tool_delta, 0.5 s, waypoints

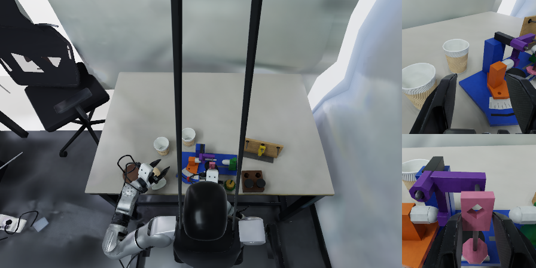R 33 961 405, 7 19 98, 100 -1 -6, 24. L -172 906 392, 64 17 75, 76 -1 -65, 47. Camera 1061, -1 86 51, 100 2 0

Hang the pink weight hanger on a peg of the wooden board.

R536651485491502501489 L500500500500500500501
